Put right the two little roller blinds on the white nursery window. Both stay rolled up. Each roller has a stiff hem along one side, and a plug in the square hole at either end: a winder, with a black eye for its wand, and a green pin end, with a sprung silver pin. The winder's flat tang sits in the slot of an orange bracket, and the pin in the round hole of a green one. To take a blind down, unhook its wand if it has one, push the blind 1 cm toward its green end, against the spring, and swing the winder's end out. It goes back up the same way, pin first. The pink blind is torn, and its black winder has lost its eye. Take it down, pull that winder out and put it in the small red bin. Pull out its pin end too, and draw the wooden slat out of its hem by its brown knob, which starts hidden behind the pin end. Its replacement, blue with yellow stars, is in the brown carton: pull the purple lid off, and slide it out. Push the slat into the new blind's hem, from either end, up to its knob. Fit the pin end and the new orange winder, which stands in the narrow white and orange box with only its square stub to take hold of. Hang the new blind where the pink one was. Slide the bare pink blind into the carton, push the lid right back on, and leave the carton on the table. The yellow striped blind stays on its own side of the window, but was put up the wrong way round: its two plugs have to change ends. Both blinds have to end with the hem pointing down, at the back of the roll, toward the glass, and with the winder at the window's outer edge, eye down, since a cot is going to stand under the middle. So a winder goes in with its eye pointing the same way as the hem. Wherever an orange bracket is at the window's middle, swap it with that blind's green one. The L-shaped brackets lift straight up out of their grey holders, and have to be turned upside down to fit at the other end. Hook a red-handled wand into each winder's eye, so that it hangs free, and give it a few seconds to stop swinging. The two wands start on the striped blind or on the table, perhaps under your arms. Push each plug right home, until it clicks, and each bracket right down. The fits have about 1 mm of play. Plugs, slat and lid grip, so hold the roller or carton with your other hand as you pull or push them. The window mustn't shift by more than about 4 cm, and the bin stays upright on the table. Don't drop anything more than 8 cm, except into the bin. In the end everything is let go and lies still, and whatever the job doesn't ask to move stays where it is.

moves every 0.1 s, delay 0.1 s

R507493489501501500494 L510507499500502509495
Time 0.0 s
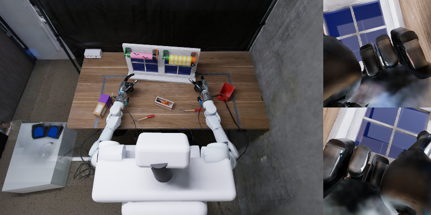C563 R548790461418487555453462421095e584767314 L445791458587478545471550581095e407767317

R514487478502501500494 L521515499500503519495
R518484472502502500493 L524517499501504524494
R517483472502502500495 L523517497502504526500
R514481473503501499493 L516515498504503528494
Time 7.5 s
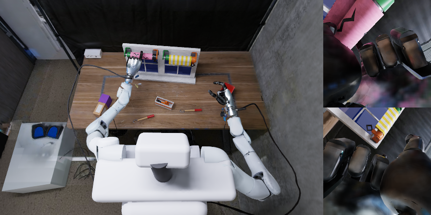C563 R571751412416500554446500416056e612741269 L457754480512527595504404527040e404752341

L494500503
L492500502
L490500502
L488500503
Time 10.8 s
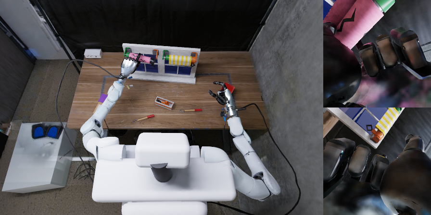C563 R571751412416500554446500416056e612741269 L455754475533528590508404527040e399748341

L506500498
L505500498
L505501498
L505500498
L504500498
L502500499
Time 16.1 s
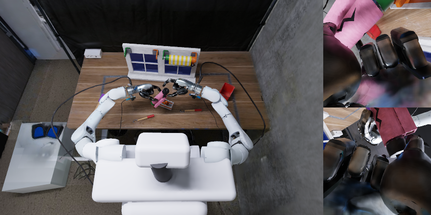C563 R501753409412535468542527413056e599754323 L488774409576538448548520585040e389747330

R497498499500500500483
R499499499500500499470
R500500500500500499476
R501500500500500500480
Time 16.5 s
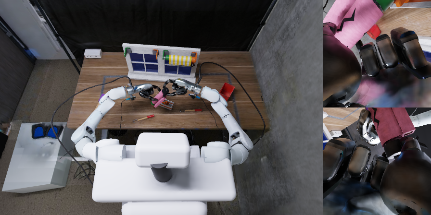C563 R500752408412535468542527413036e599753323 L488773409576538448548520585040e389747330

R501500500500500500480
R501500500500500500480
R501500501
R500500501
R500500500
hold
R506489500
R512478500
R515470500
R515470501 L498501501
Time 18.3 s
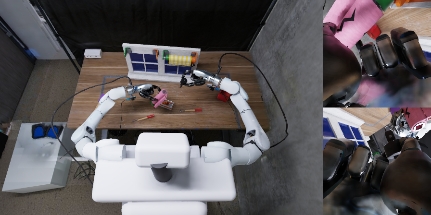C563 R528747422416550481529514406036e613739320 L488773409576538448548520585040e389747330

R549525526498512489490
R550525524498512489490
R552523522497512489490
R552523521497512490490
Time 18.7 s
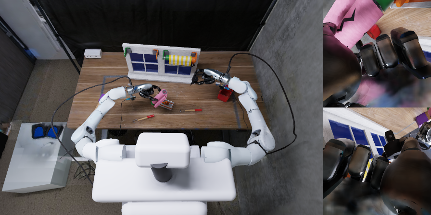C563 R551759434424564494513506401036e616733318 L488773409576538448548520585040e389747330

R553522518498511490490
R554521516498511489490
R556520515498511489490
R556519513498511490490
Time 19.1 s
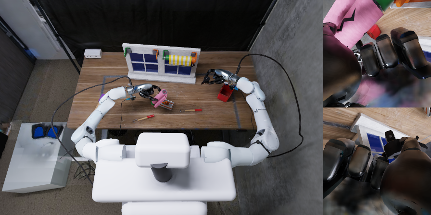C563 R572768441434575503498502400036e618729317 L488773409576538448548520585040e389747330

R557520510498511490490
R556520508498511490490e500500498
R556521505498510491490e500503498
R556521503498510491490
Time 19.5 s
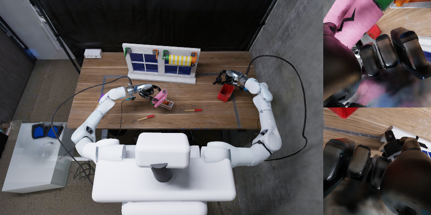C563 R595777445447584510483501401036e619727317 L488773409576538448548520585040e389747330

R555524501498510491490
R552528499498509491490
R533535497498506494490
R514535498499502498490
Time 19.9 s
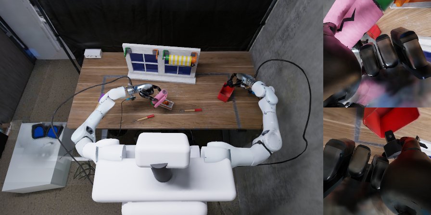C563 R616787445459590514470501405036e619728316 L488773409576538448548520585040e389747330

R500521499
R501507499
R500497502
R500498501
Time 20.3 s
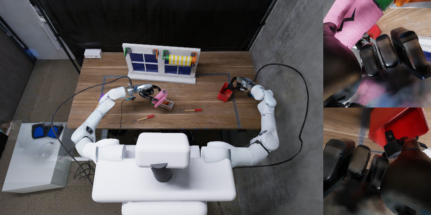C563 R618794444460591513470500405036e617730318 L488773409576538448548520585040e389747330

R500498501
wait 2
R500506501
R500514502
R499521501
R499522501499500499490
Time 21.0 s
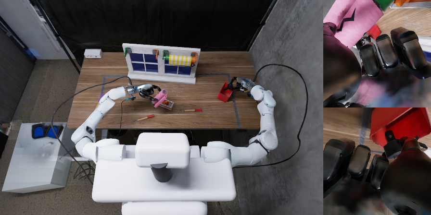C563 R618797445460591514470501405036e617731319 L488773409576538448548520585040e389747330

R500513501499500499514
R499504500500500500505
hold
hold
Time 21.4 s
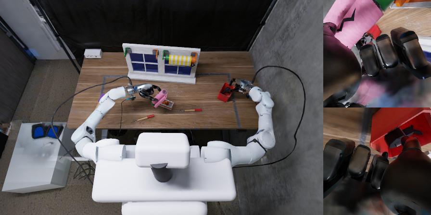C563 R618801445461591514469501405039e615733320 L488773409576538448548520585040e389747330

R499502499
R499502499
hold
R501502498500500500526
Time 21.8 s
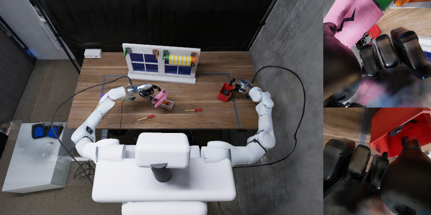C563 R618801445461591514469501405039e615733320 L488773409576538448548520585040e389747330

R503503497500500500526
R503502497500500500512
R503501499
hold
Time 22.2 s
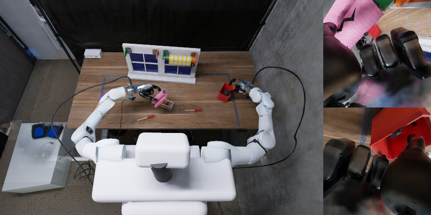C563 R619802444461591514470501405061e615733320 L488773409576538448548520585040e389747330

hold
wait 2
R500487500
R500475500
R500467501
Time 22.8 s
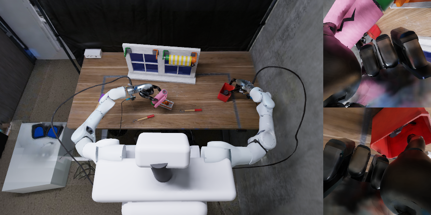C563 R619799444461591514469501405061e616732319 L488773409576538448548520585040e389747330

R500468500
R498475500 L503488500498499495490
R497480501 L507477500496497489490
R490486501501498501500 L508465501494496484490
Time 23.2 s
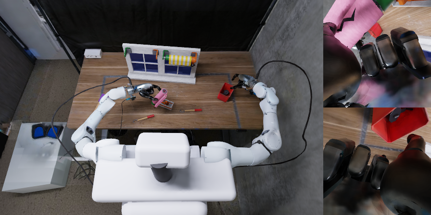C563 R619787445461591514469501405061e619728317 L489770409579533448548520585040e390748329

R486488501502497502500e499505498 L507459501493496481490
R476490501503496503500e498509497 L503453505492494478490
R467491503504495504500 L501451507490493476490
R459493502505494505500 L497453509489493475490
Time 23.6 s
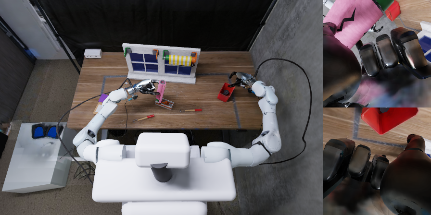C563 R612782446457589515473504404061e619729316 L491753411588502452547516587040e391752325

R453494501506493505500 L494453511488493474490
R446495498506492506496 L489458515486493474490
R442494496507492508500 L485462517485493474490
R440494493507492509500 L481471519484493474490
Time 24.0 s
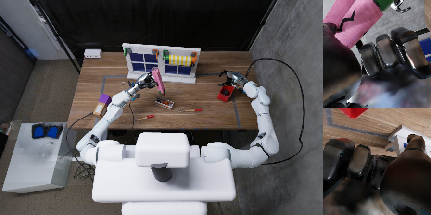C563 R593779446449584519482511402060e617733314 L487734417585460466544517588040e395757320

R439494491507492510500 L479476520483494474490
R438490489508492510500 L478485521481494475490
R439488487508492511500 L477491521481495476490
R441485484508493512500 L478500520480496477490
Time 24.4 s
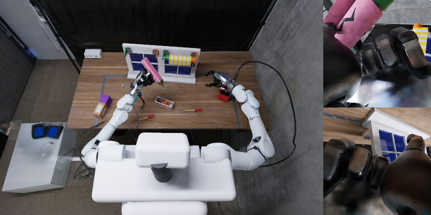C563 R568775443436573522490520403060e615739311 L478726427565425489543525587040e400763315

R442484482508494512500 L478506520479497477490
R444481480508494513500 L481514517478498477490
R447479479508495513500 L484519515478499477490
R452478479507496513496 L491526512478501478490
